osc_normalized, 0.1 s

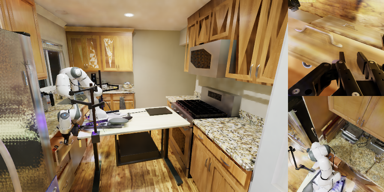R 228 325 -68, 16 -33 -93, -7 94 -35, 24. Camera -204 1583 663, -24 -94 -24, -97 25 0

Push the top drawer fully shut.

[0.047, -0.006, -0.009, -0.006, -0.049, 0.018, 0.44]
